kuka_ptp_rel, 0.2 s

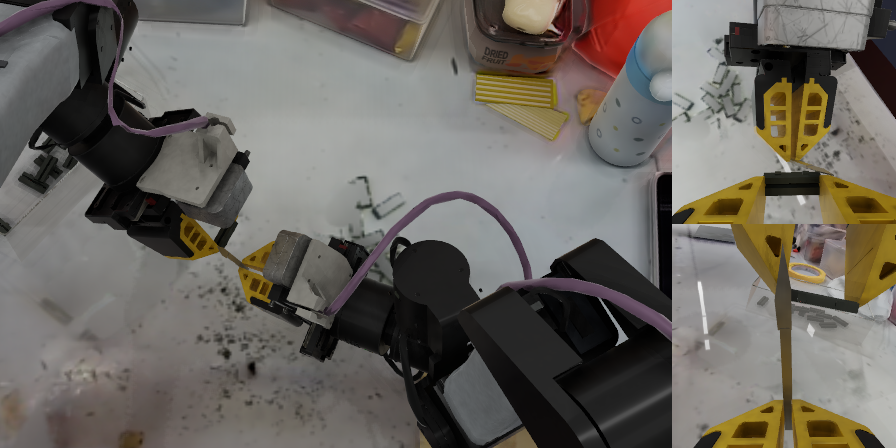R joints 28 110 20 76 -35 -21, 287 29 80, 43 88 -20, 90 -39 21, 4. L joints -11 115 93 -82 42 111, 303 59 140, -32 -62 -72, -89 45 1, 27. Camera -2 0 866, 39 -5 -92, -3 -100 4

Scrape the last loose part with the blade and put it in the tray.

R: PTP_REL {A1 -0.13, A2 0.43, A3 -0.04, A4 0.46, A5 -0.11, A6 -0.04}
R: GRIP(0.0)
L: PTP_REL {A1 0.56, A2 0.30, A3 0.39, A4 0.16, A5 -0.49, A6 0.07}
L: GRIP(0.0)
